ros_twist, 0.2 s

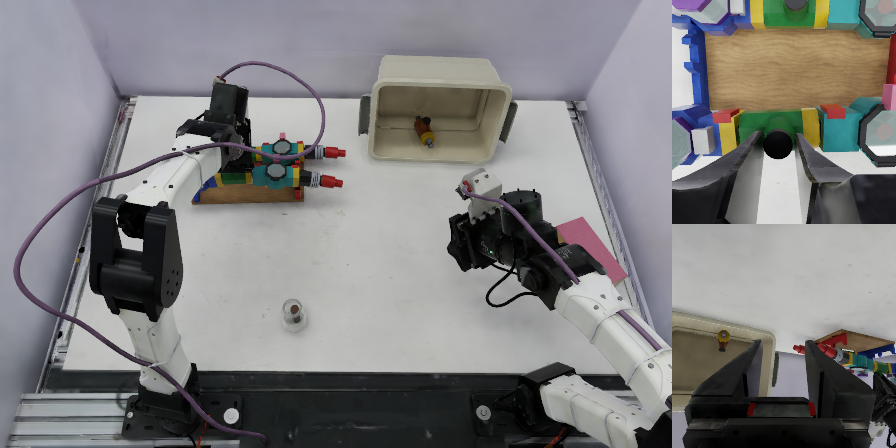R 270 -190 153, 67 37 -64, -49 87 -1, 42. L 461 239 134, 61 8 -79, 8 -100 -4, 21. Camera -184 49 954, 52 -1 -85, -1 -100 1

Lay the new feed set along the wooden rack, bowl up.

right_twist: {linear: {x: 0.000, y: 0.000, z: 0.000}, angular: {x: 0.00, y: 0.00, z: 0.00}}
right_gripper: {position: 0.042}
left_twist: {linear: {x: 0.012, y: 0.007, z: -0.037}, angular: {x: -0.02, y: 0.00, z: -0.01}}
left_gripper: {position: 0.000}
